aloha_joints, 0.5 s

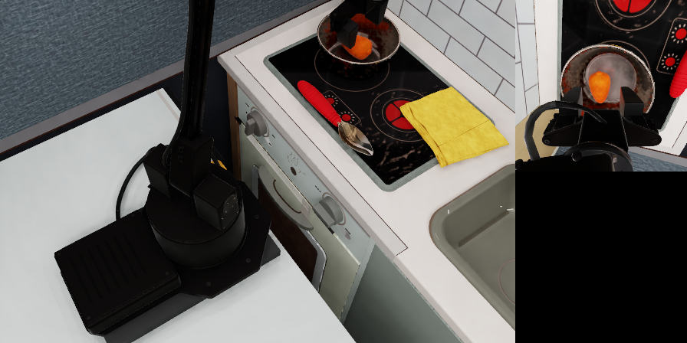R joints 21 18 15 0 47 102, 335 135 65, 19 3 -98, -97 -17 -19, 43. Camera -103 -287 570, 30 48 -83, 84 -54 0
[0.370, 0.313, 0.254, -0.001, 0.817, 1.773, 0.79]

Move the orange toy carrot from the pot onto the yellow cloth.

[0.368, 0.387, 0.281, -0.007, 0.698, 1.812, 0.80]
